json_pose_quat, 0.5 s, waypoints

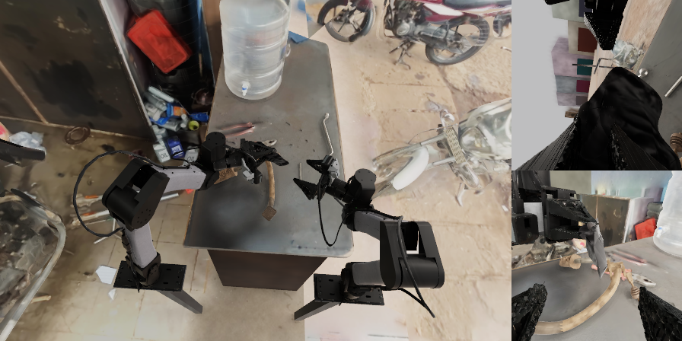R 312 -151 172, 50 86 -8, 86 -50 -1, 83. L 363 -37 193, 32 -94 -8, -13 4 -99, 22. Camera -162 -9 922, 53 1 -85, 6 -100 2
{"right": {"position": [0.312, -0.151, 0.172], "rotation": [0.342, -0.639, -0.363, -0.586], "gripper": 0.083}, "left": {"position": [0.363, -0.037, 0.193], "rotation": [0.072, -0.159, 0.718, -0.674], "gripper": 0.022}}

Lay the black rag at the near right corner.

{"right": {"rotation": [0.341, -0.639, -0.362, -0.587], "gripper": 0.084}, "left": {"position": [0.353, -0.041, 0.211], "rotation": [0.067, -0.121, 0.704, -0.696], "gripper": 0.000}}
